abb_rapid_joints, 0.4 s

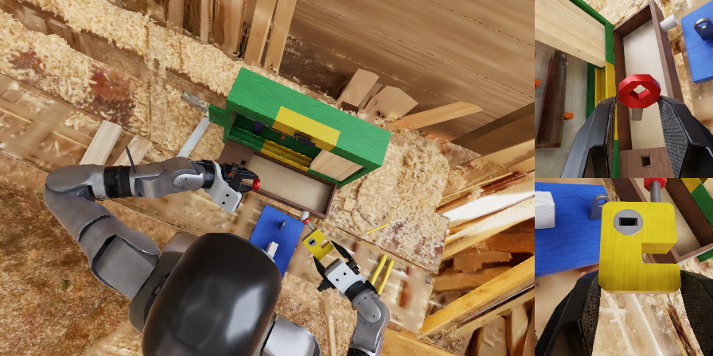R joints 20 -55 -9 -6 15 -20 53, 198 -201 104, 47 67 -57, 88 -33 34, 50. L joints -24 69 -36 -39 -6 15 -23, 246 34 156, 45 -74 -50, -76 -2 -65, 28. Camera 71 32 857, 28 -3 -96, 46 -87 16
T_ROB_R: MoveAbsJ [19.6,-55.2,-8.6,-5.6,15.2,-20.2,53.2], vmax, fine, tool0;
T_ROB_R: g_MoveTo 50.3;
T_ROB_L: MoveAbsJ [-23.8,68.9,-36.2,-38.6,-6.3,15.0,-23.4], vmax, fine, tool0;
T_ROB_L: g_MoveTo 27.8;

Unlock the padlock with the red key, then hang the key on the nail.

T_ROB_R: MoveAbsJ [17.6,-53.8,-3.9,4.3,18.4,-9.0,54.4], vmax, fine, tool0;
T_ROB_R: g_MoveTo 8.4;
T_ROB_L: MoveAbsJ [-11.1,65.4,-26.5,-41.0,-11.7,21.9,-11.3], vmax, fine, tool0;
T_ROB_L: g_MoveTo 0.1;
